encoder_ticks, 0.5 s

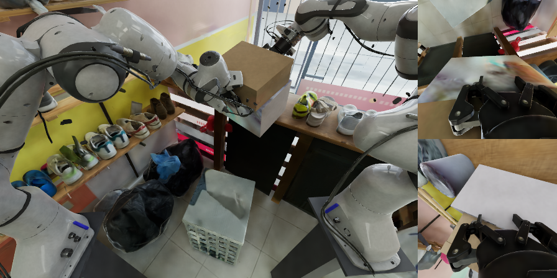R joints -42 59 66 -76 -12 108 -132, 702 -331 234, -11 65 -76, -64 -63 -44, 88. L joints -64 43 18 -92 0 169 -4, 550 -146 136, 49 -33 -81, 74 65 18, 88. Camera -235 0 624, 73 -3 -69, -6 -100 -2
1567,2724,2804,1184,1916,3274,547,88,1316,2541,2251,997,2051,3968,1999,88

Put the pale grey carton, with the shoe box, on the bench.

1553,2725,2809,1221,1915,3229,533,88,1317,2541,2249,999,2051,3983,2002,89
